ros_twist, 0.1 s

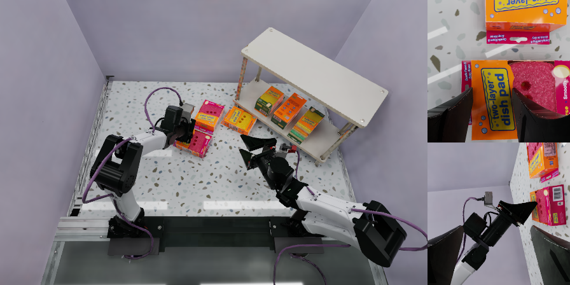R 270 -94 192, 93 34 -15, -14 -6 -99, 85. L 396 132 51, 62 -34 -71, -39 -91 9, 51. Camera -139 44 962, 47 -3 -88, -1 -100 3

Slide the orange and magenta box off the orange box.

right_twist: {linear: {x: 0.001, y: 0.006, z: -0.003}, angular: {x: 0.00, y: 0.00, z: 0.00}}
right_gripper: {position: 0.086}
left_twist: {linear: {x: 0.000, y: 0.000, z: 0.000}, angular: {x: 0.00, y: 0.00, z: 0.00}}
left_gripper: {position: 0.047}
